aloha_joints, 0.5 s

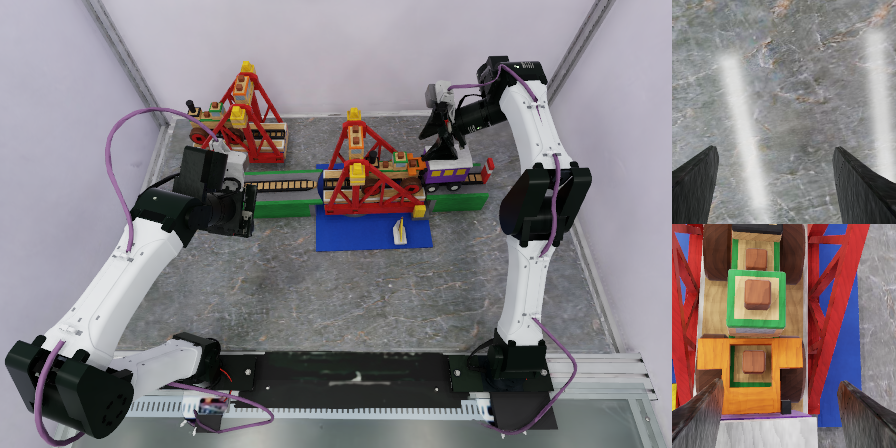R joints 1 135 138 -89 -59 -91, 459 -169 195, 2 86 -51, 100 3 9, 55. L joints -16 67 63 -50 -3 -5, 269 234 181, 56 -11 -82, -18 -98 0, 54. Camera -110 4 850, 49 3 -87, 1 -100 -3
[-0.280, 1.174, 1.092, -0.879, -0.053, -0.086, 0.63, 0.012, 2.351, 2.405, -1.547, -1.027, -1.580, 0.64]

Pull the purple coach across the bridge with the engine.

[-0.280, 1.174, 1.092, -0.879, -0.053, -0.086, 0.64, 0.032, 2.378, 2.430, -1.595, -1.041, -1.543, 0.65]
